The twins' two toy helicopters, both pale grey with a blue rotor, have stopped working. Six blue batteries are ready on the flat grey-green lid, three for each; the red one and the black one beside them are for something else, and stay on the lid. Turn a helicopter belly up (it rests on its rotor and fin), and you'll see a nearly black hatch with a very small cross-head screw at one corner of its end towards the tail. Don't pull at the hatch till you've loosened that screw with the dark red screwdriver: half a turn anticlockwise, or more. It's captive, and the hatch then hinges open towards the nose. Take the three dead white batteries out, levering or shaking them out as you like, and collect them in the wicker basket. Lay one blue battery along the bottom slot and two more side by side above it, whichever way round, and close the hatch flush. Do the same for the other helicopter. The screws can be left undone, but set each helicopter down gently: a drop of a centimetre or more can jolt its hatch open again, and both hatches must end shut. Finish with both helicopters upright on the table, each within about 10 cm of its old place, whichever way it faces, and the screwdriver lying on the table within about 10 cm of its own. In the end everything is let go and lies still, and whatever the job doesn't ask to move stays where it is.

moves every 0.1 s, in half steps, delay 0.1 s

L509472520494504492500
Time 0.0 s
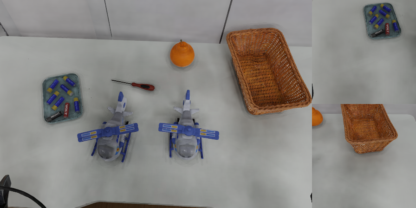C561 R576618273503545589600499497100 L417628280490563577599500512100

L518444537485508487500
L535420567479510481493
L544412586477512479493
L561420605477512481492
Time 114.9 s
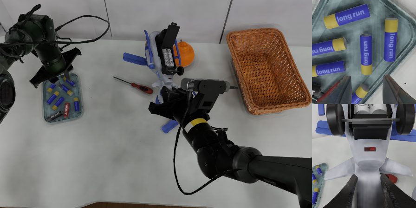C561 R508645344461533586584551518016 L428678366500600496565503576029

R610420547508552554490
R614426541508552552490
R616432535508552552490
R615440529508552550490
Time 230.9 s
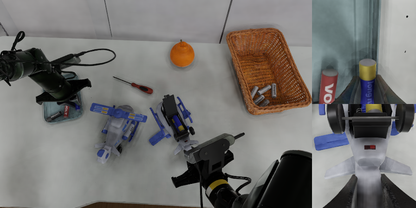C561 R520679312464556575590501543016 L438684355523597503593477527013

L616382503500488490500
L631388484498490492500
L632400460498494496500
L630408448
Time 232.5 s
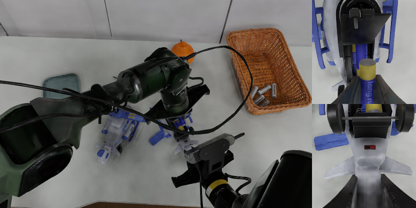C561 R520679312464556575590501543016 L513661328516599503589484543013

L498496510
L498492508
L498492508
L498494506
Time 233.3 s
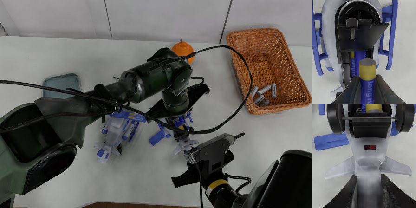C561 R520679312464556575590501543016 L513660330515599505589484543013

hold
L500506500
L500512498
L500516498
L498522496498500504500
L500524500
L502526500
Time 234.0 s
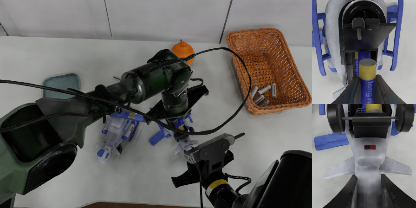C561 R520679312464556575590501543016 L513663329513599504589486544013

L502522502
L504522502
L504518502
L502514500
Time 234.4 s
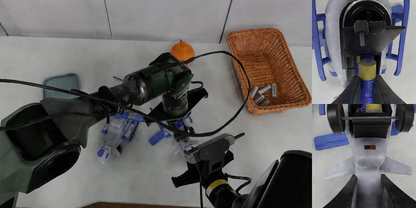C561 R520679312464556575590501543016 L513665329513599504589487544013

L502510500502500498514
L502506502502500498508
L502504502
L502502502
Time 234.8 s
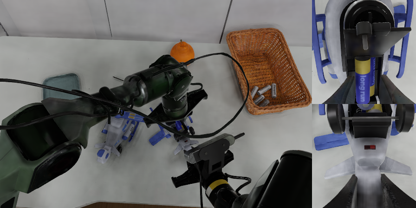C561 R520679312464556575590501543016 L513666329513599504589487544021

hold
hold
hold
hold
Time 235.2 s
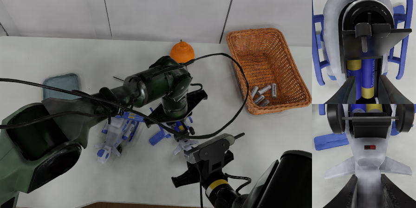C561 R520679312464556575590501543016 L513666329514599504589486544021

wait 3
L500484500
L500470500
L500462500
L498458498
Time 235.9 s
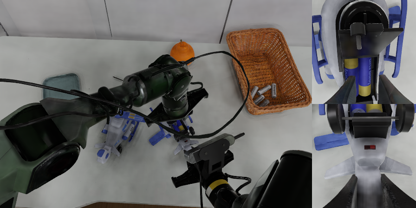C561 R520679312464556575590501543016 L513663330515599505589484544021

L498470496
L496484496
L498492496
L498496496
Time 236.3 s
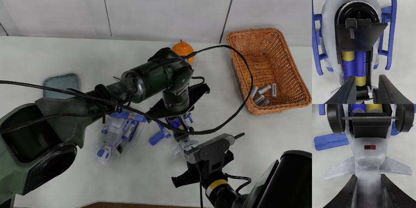C561 R520679312464556575590501543016 L513660330515599505589484543021

L498496496
L498496498
hold
hold
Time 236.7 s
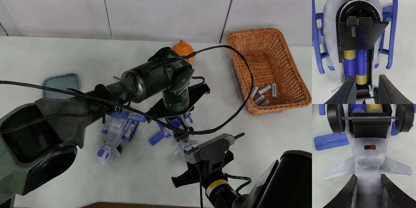C561 R520679312464556575590501543016 L513660329514599505589485543021

hold
hold
hold
L494476506508500496490
L489450513518498491490
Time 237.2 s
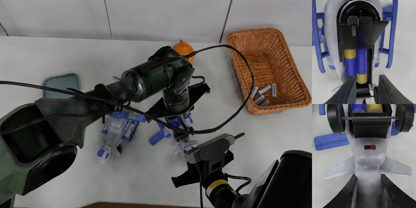C561 R520679312464556575590501543016 L513659329514599505589485543016

L476442535520498491492
L471446559520498491500
L463470580514500493500
L458488594508500496500
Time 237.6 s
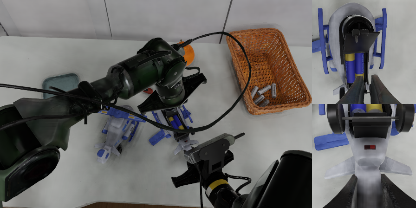C561 R520679312464556575590501543016 L509650335517598514588478543007

L467514580506502498500
L480542553
L493560524
L504564510
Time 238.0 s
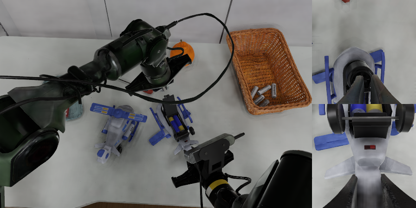C561 R520679312464556575590501543016 L503653346517597517587477543007

L506548504
L504530504
L515514479
L526506455
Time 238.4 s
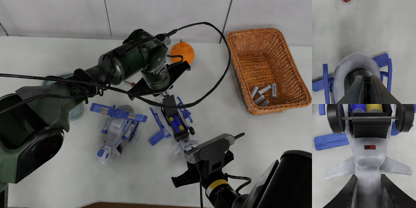C561 R520679312464556575590501543016 L503658346517597516588478542007

L539506430
L548506414
L548524408
L544536412
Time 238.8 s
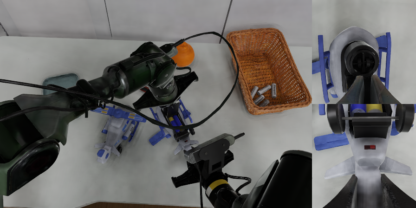C561 R520679312464556575590501543016 L509658334518597516588477542007

L533542434
L528542451
L519538471
L511534483
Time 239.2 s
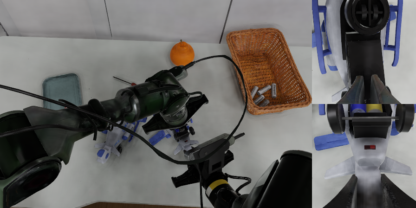C561 R520679312464556575590501543016 L514664325518597517588477542007

L506534494
L502536496
L502532496
L500524496
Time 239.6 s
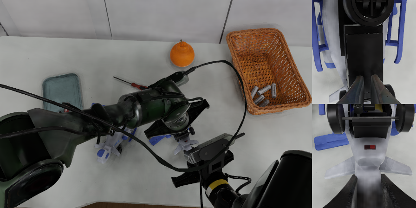C561 R520679312464556575590501543016 L514666324519597517587476542007

L500520498
L500518498
L500518498
L500516496
L500500496
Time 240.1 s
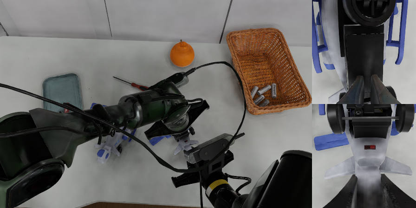C561 R520679312464556575590501543016 L515667324519597517587475542007

L498484496
L496470496
L496458496
L500460498
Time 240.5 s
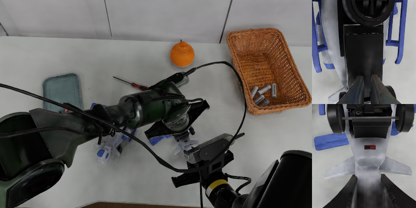C561 R520679312464556575590501543016 L514666324518597517588477542007

L502466500
L504474500
L502478500
L502478500
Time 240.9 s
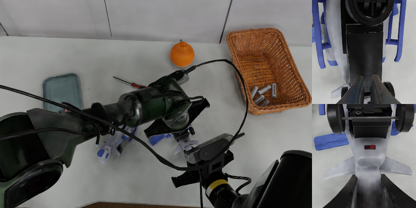C561 R520679312464556575590501543016 L514664324517597516588477543007

L502478500
L504480500
L502488500
L500496498
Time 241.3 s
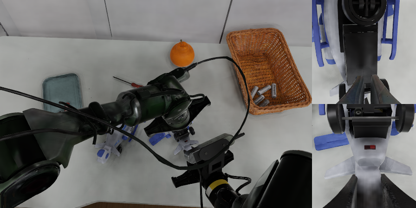C561 R520679312464556575590501543016 L514661324518597517588476542007

hold
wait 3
L492464504493502482506
L484426507489506466506
L467396523488510448515
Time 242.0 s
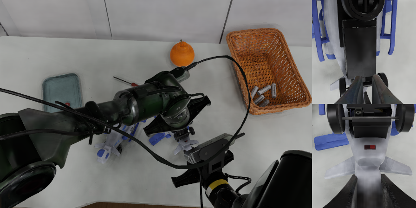C561 R520679312464556575590501543016 L513657323525596513587472541012

L456384544491510436512
R492476504504500506490 L449406558495512434518
R484452511511500512490 L445430564499512436513
R481430513515500517490 L451462564501510438520
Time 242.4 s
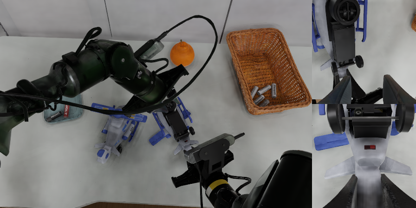C561 R520679312464557574590501543016 L505640331557582505574446540035

R477410517519500525490 L455484560503510438514
R509408516510512536490 L468498545503508436518
R537406516502526546490 L482508535503506436512
R551408520497538558490 L497510520504502446512
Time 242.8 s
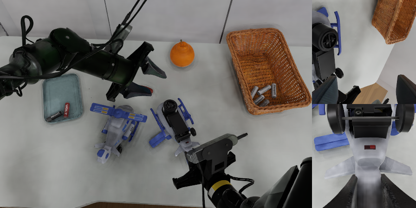C561 R523675309463558572592510539016 L498638341582557505551422536059

R555410526495546566490 L505506512504498454507
R537408532499546572490 L506504504503498472500
R524404539505544576490 L504504502499500486500
R506400546509542578490 L500504500
